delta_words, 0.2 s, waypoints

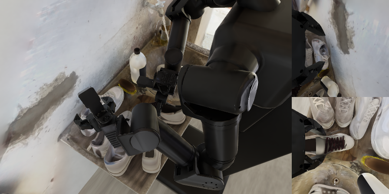R 75 841 442, -1 100 -4, 36 4 93, 79. L -225 620 334, -54 57 62, 75 0 66, 103. Camera 887, 0 85 52, 100 0 0

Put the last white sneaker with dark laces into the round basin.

R left 3 up 44 away 1 tipleft 1 close 41
